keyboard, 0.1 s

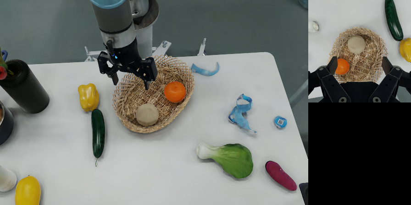R -57 642 392, 11 98 -15, -96 14 25, 87. Camera 858, 1 88 47, 100 -1 0

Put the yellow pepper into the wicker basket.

> a20 f14 w8 i1 q3 j1
